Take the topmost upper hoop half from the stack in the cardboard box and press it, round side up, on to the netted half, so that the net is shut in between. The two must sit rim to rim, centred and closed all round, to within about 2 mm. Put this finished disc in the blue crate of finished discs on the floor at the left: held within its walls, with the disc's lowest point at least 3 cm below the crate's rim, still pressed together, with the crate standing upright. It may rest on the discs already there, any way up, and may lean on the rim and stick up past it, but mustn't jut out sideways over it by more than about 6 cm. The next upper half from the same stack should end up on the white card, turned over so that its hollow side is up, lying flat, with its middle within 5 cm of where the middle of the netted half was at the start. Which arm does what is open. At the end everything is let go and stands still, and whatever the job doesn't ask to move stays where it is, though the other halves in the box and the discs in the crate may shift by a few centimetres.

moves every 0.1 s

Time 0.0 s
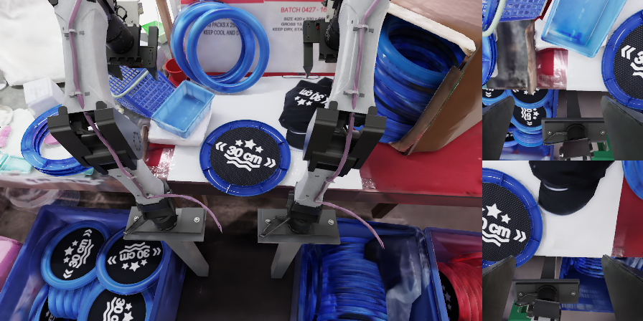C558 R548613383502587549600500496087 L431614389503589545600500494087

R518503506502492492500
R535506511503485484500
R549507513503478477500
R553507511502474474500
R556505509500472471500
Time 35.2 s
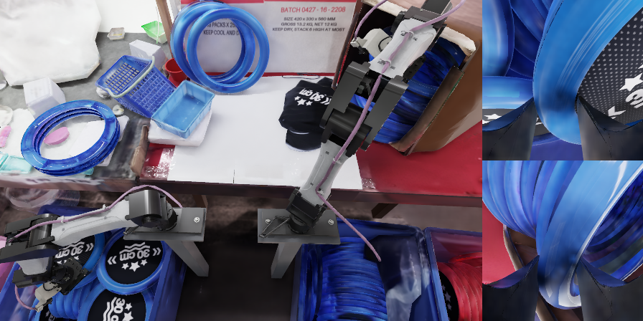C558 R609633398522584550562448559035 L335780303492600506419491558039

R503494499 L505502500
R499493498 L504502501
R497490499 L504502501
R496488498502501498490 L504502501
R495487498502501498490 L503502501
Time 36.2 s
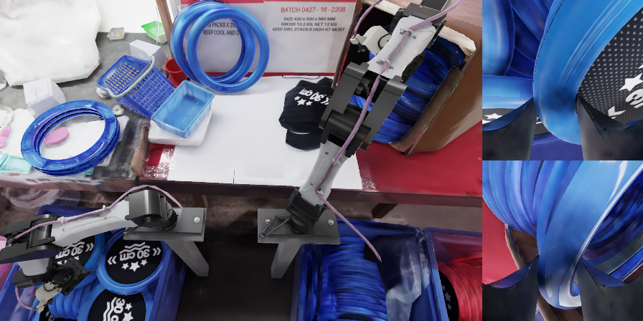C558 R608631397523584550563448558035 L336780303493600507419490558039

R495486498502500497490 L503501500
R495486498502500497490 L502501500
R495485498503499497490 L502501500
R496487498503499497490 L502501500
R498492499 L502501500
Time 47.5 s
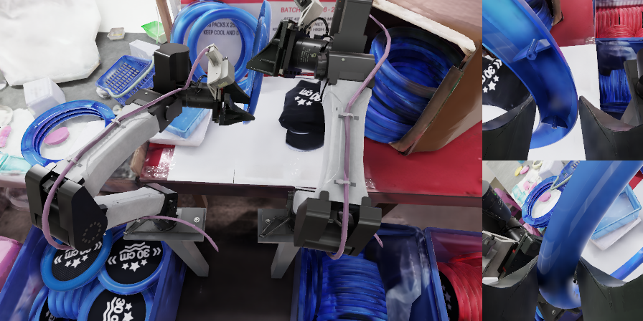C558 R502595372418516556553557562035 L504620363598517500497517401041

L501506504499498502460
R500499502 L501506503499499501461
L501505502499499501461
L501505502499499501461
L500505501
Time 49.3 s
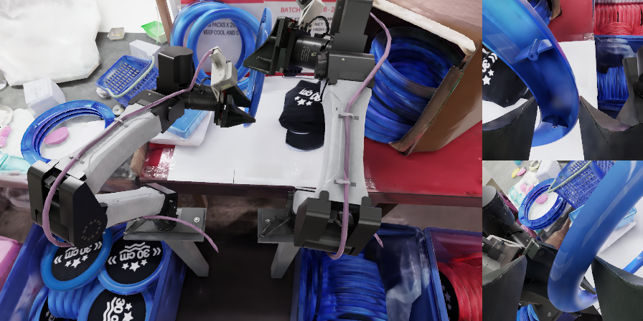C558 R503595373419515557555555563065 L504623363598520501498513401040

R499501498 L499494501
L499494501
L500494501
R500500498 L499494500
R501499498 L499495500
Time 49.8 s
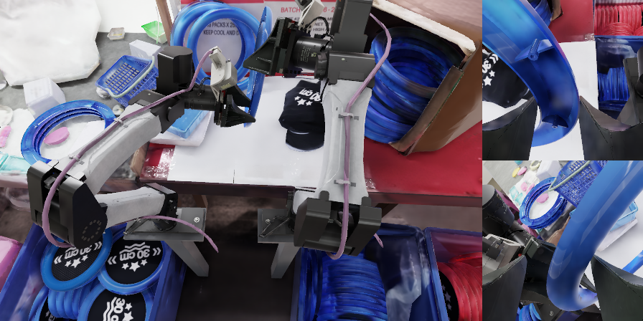C558 R503595373419516556554556562065 L504622363598519501498514401040

R505498496 L496496502
R509497494 L494498505
R513497493 L489499507
R513496492504498499500 L487500508
R517495490506506499500 L486499509
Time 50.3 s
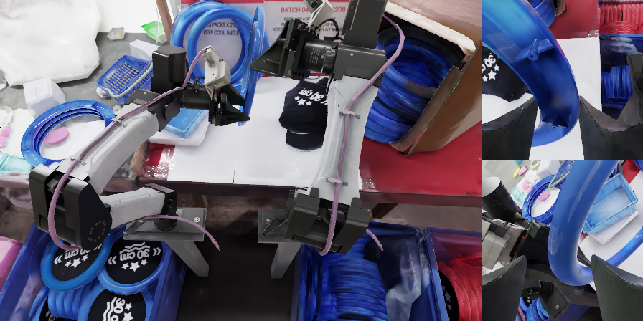C558 R507594370421517558555559559065 L500623366598519503501513401040

R519493489507513498500 L486498510502503499490
R524497488504521499500 L493505502501502507490
R526502489501524500500 L500512493501500514490
R535512497497530502500 L504517492504498519490
R542517503496534503500 L504521494506495523490
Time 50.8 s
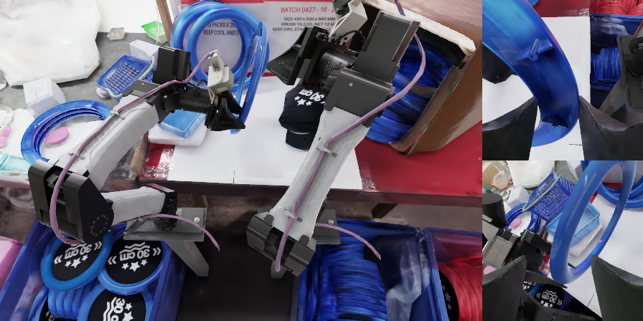C558 R518591365444513582574551544065 L498629362594534500497507400040

R549522508495537504500 L503527494505492528490
R552522508496538503500 L502532493504490532490
R553522507497539503500 L502537493503487536490
R554522507497540504500 L500542494501484539490
R539517505497529505500 L499546495500481541490
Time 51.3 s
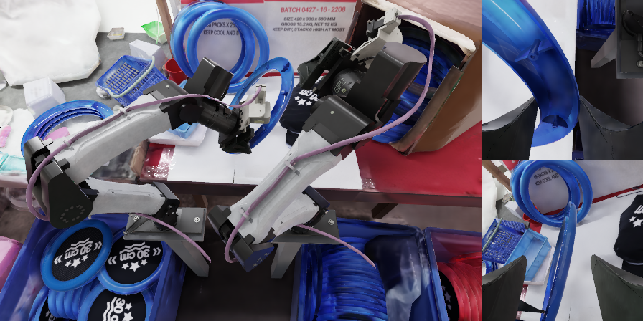C558 R535596366487512598586551505065 L502644351571571502495507400040

R525514504496519505500 L498547496500479542490
R516511503497511504500 L498545497501479541490
R511509502498507502500 L499544496503479540490
R508509501499504502500 L501544495503481539490
R506508501499503501500 L502544493504482537490
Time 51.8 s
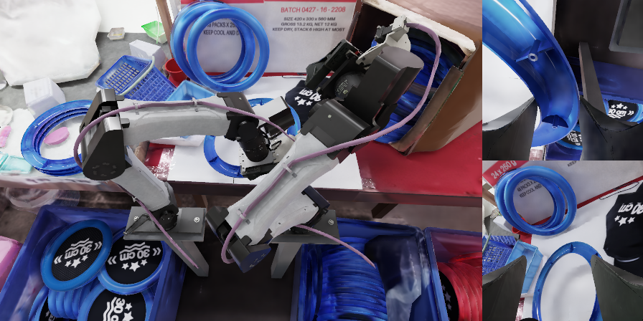C558 R539598367498514599584554494065 L503665343520598505504504400040

R504506501 L502543496505484529490
R503503501 L501542498505487522490
R501502501 L499540502505490513490
R500501500 L500541504505493506490
L495533504505495504490
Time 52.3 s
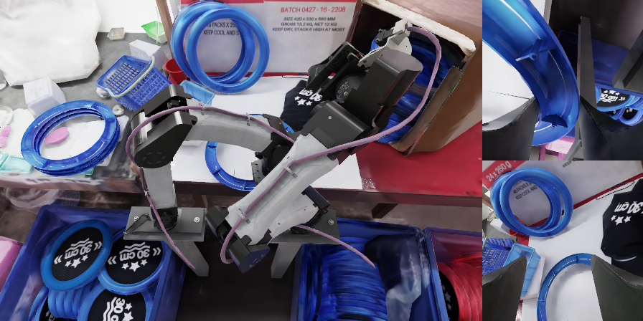C558 R541599367500514599583555492065 L506681341502600508513508401039

L486529500503496508490
L486522500502497508490
L488519501502498507490
L488516501502498506490
L488514501502498506490
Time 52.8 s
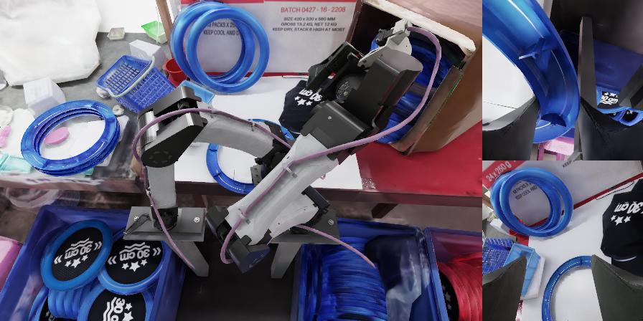C558 R541599367500514599583555492065 L506686342500600510514510401038

L488513499501498506490
L488512498501498506490
L489511498501498506490
L489511498500498506490
L489510498500498506490
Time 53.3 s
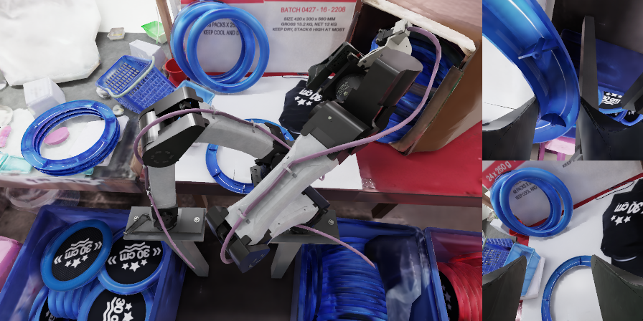C558 R541599367500514599583555492065 L505687342499599511514511402038

L490509497500498505490
L494505498500498503490
L497502498
L499501499
hold
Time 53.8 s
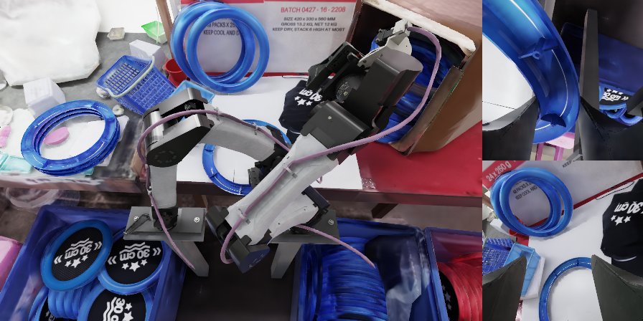C558 R541599367500514599583555492065 L503689342495599512516513402038

hold
hold
L499500499499500500523
L500500499499500500523
L500500499499500500520
hold
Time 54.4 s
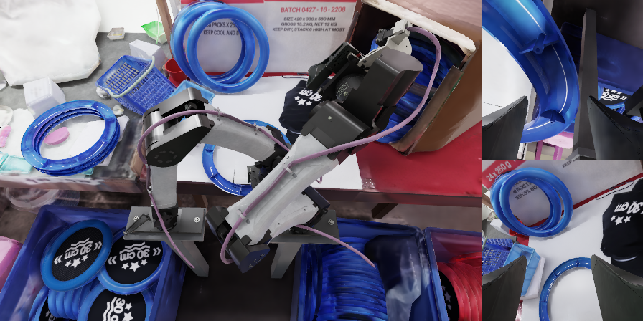C558 R541599367500514599583555492065 L503689342495599511516512402060

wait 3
L500499501
L500498501
L501496501
L501493500
L502484501
L504475502
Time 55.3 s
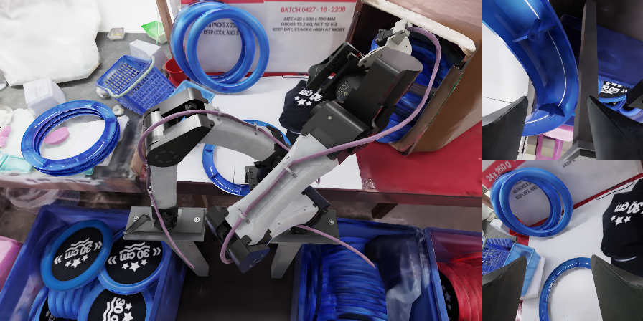C558 R541599367500514599583555492065 L500688341490599510515511402060

L509466504502501496500
L513460506503501493500
L510455510503501492500
L506452513503501492500
L499449518503501492500
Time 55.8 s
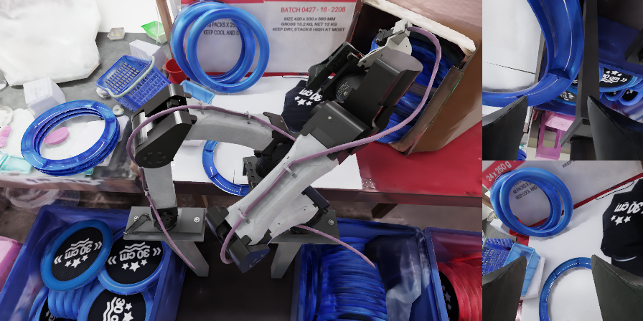C558 R541599367500514599583555492065 L498675342489599509515511402060

L495446522503501492500
L491443525503502493500
L489442526503502493500
L495459520503503493500
L502475513503503493500
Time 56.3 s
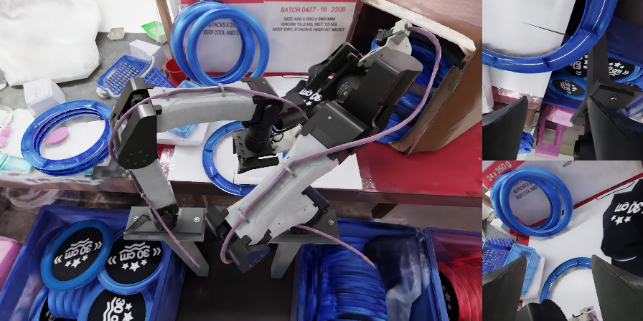C558 R541599367500514599583555492065 L493658349491599509517511402060

L504487506503504495500
L504489505502502496500
L504489505502502496500
L504489505502501496500
L503491504502501496500
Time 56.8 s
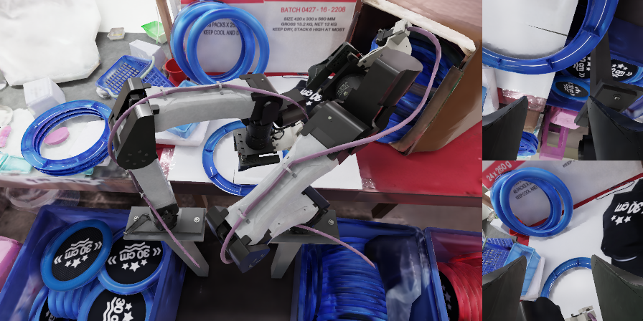C558 R541599367500514599583555492065 L494657350493599510515511402060

L501494502502500497500
L501496501
L501498501
hold
hold
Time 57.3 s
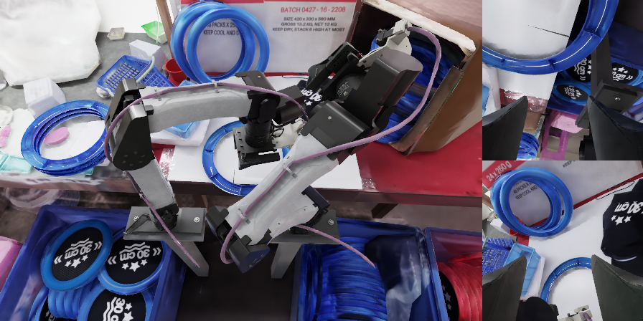C558 R541599367500514599583555492065 L494655350495599511515512402060

hold
hold
hold
hold
hold
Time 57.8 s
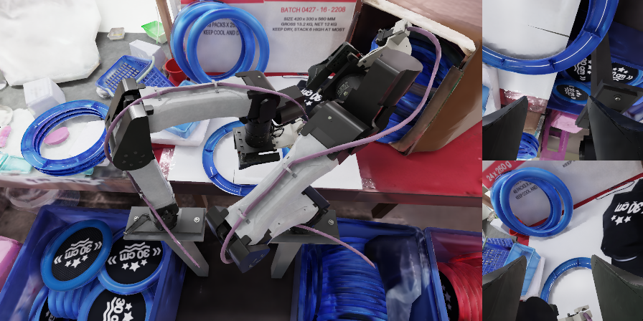C558 R541599367500514599583555492065 L494655350495599511515512402060

hold
hold
hold
hold
hold
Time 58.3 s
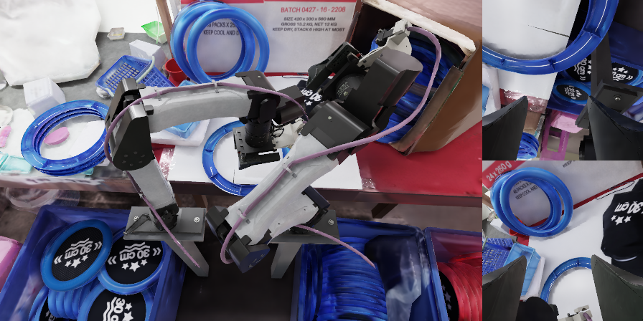C558 R541599367500514599583555492065 L494655350495599511515512402060

done
